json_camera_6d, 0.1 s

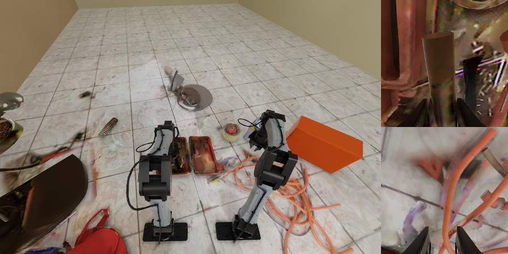R 359 118 842, -3 63 77, 66 59 -46, 23. L -114 177 840, -2 65 76, 97 -16 16, 25. Camera 841, 3 -64 -77
{"right": {"position": [0.359, 0.118, 0.842], "rotation": [0.749, -0.498, 0.438, 0.662, 0.593, -0.458], "gripper": 0.023}, "left": {"position": [-0.114, 0.177, 0.840], "rotation": [-0.222, -0.742, 0.632, 0.975, -0.156, 0.159], "gripper": 0.025}}

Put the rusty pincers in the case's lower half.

{"right": {"position": [0.359, 0.118, 0.842], "rotation": [0.749, -0.497, 0.438, 0.662, 0.591, -0.460], "gripper": 0.023}, "left": {"position": [-0.113, 0.190, 0.865], "rotation": [-0.232, -0.762, 0.604, 0.972, -0.162, 0.169], "gripper": 0.000}}
